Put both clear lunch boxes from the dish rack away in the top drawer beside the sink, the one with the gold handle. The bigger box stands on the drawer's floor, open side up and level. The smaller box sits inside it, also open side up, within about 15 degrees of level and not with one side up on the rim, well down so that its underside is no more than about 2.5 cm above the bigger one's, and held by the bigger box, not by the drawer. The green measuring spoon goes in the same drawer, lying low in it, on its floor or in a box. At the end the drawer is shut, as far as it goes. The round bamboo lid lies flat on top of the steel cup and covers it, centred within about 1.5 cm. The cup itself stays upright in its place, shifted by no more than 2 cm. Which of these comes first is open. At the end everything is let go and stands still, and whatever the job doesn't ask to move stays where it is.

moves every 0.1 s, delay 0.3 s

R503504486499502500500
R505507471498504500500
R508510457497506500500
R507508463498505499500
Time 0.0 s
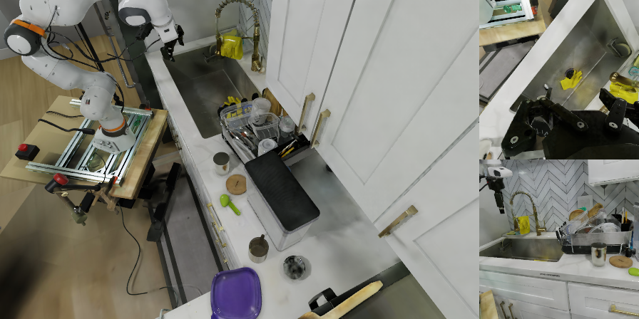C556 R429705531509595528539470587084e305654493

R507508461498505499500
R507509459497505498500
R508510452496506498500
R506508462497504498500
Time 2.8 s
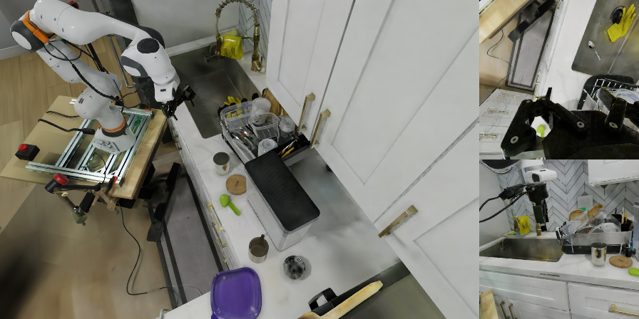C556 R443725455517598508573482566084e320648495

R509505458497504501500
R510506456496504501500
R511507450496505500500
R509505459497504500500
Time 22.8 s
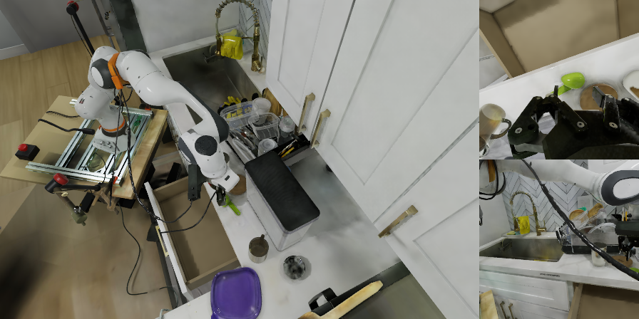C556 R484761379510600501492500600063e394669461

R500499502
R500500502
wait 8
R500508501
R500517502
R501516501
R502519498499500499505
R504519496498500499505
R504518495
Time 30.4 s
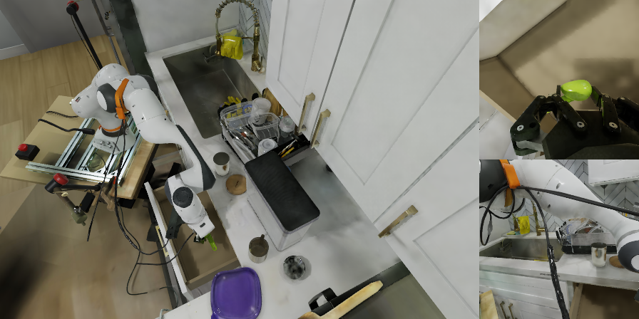C556 R463802354510599500511499599055e398686445

R507526493
R507523493
R508522494
R507517494
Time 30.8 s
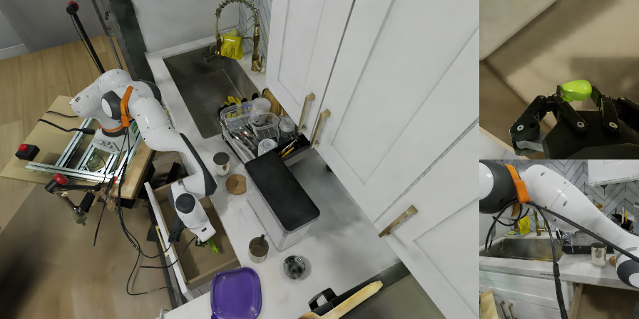C556 R463813354510600500511499599055e400691442

R507516494
R507514495
R507513495
R507512495
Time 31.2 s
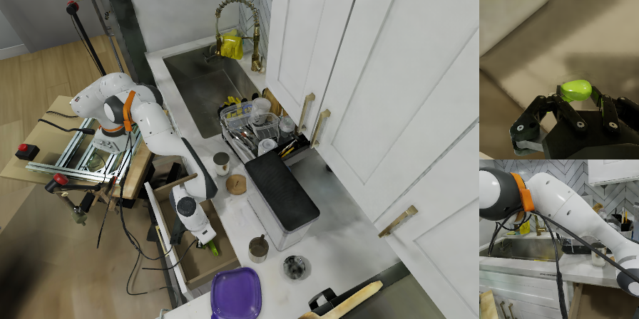C556 R463818353510600500511499599055e401695441

R506511495
R506511495
R506511495
R506509495
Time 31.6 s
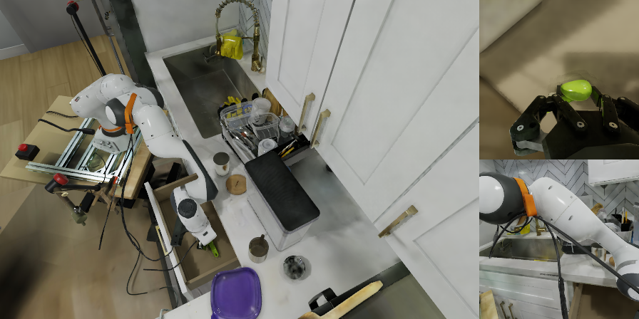C556 R463821353510600500511499599055e402697440

R506507495
R506504495
R507502495
R507502496
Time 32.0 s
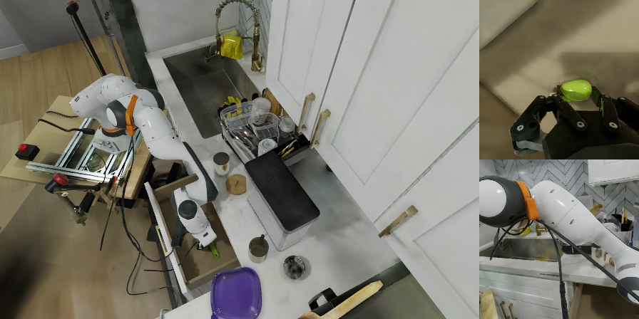C556 R463824353510600500511499599055e402698440

R506502496
R505502497
R503502498
R502501499
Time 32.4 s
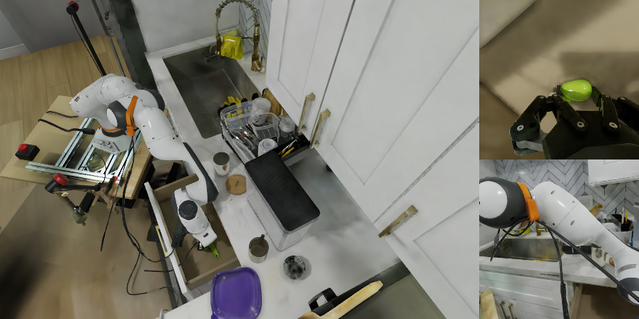C556 R464824353510599500511499599055e402699439

R501500500
R500500500
hold
hold
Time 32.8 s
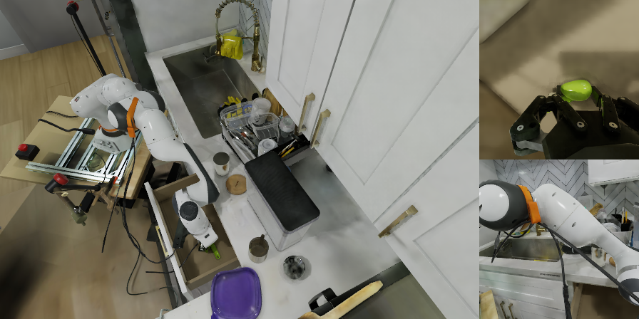C556 R465824352511599499511500599055e402700439

R499499502
R499499502
R499499502
R499499502
R499499502
R499499502
R499499502
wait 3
R499499501500500500514
R499499501500500500513
R499499501500500500513
R499499501500500500507
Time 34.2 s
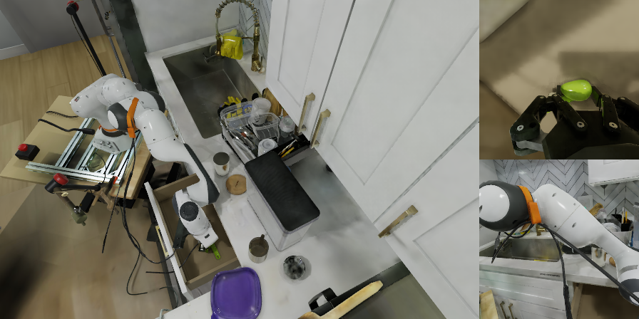C556 R465825352511599500511499599055e402701439

hold
hold
hold
hold
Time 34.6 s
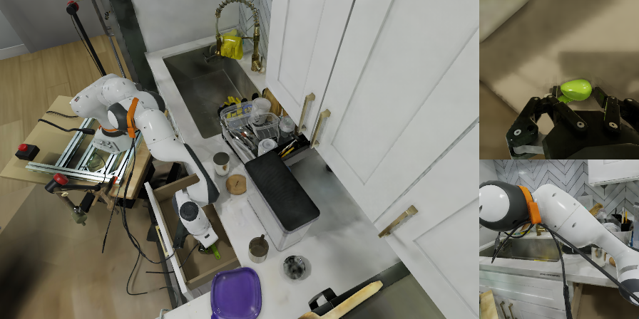C556 R465824352511599500510499599068e402700439

hold
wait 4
R501486500
R501471499
R500451501
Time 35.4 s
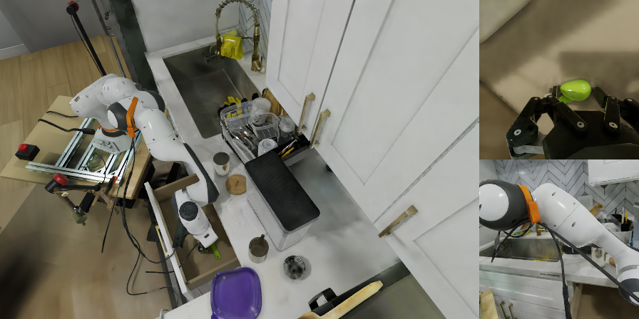C556 R465824352511599500511499599068e402700439

R497437502
R493427503
R490423505499500503500
R490423507499501504500
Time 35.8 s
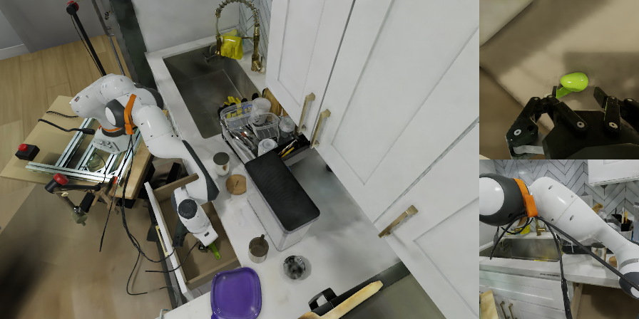C556 R467814352513599500510499599068e400694441

R490424509499503504500
R490427515499506503500
R490429520499508502500
R490433531499511501500
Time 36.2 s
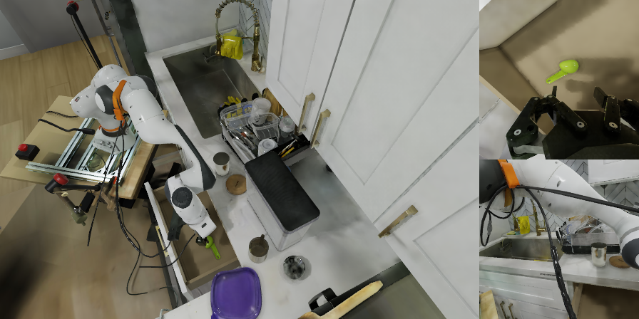C556 R466793352514599500508498600068e396683445

R491436539499513500500
R491443550499516498494
R491448557499518496494
R490458555499518496491
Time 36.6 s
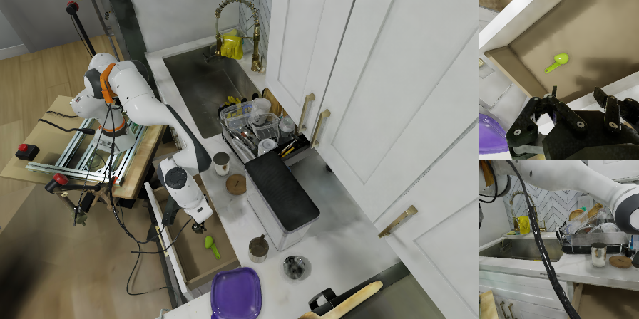C556 R466769360516599499515498599068e388669453

R490467550498518496500
R490473545498517496500
R491483529498514497500
R493483527497514496500
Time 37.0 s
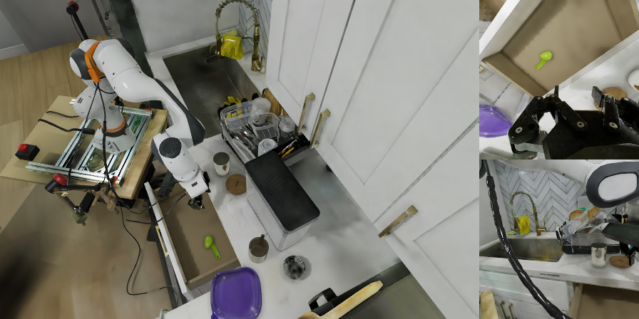C556 R466754377521598498528496596059e378657464

R494482527497515496500
R496478531497516495500
R498481525497513496500
R498479527498513495494
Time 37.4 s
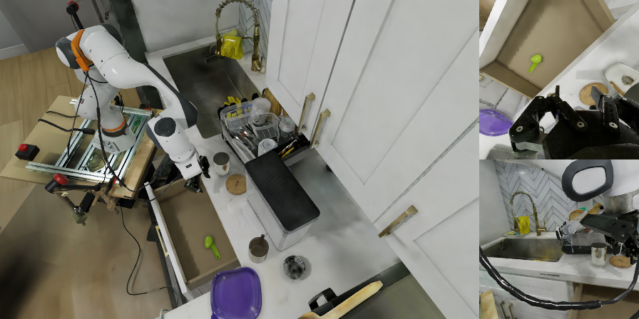C556 R465749388525597496539494592059e367651471

R498478528498514495494
R499476533498516494500
R500480525497513495500
R501478527498513495500
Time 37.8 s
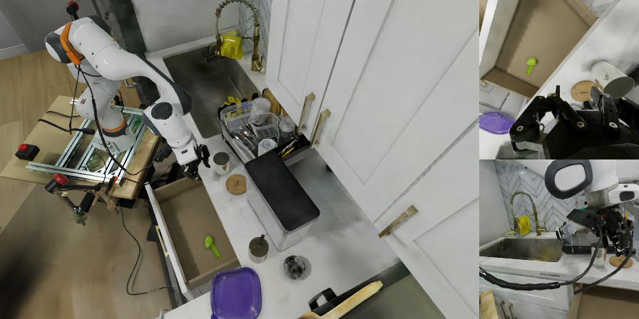C556 R464744398528596493548492587053e358647475

R501477528498514494500
R502475532498516494500
R501480524498513495500
R501479525498513494494
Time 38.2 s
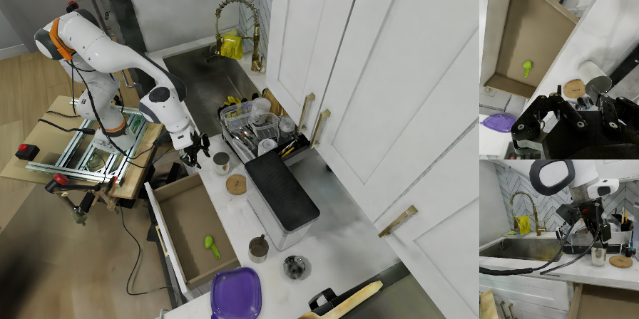C556 R464739408531595490557490582053e349645479

R501478525498514494494
R502476530498516493500
R501480521498513495500
R503481522498514494500
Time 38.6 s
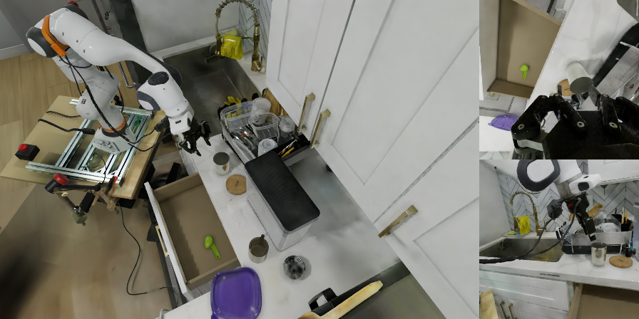C556 R465734419534593486564488576047e340645482

R504481523498515494500
R507481528498517493500
R510482533498517492500
R513483534498518492500
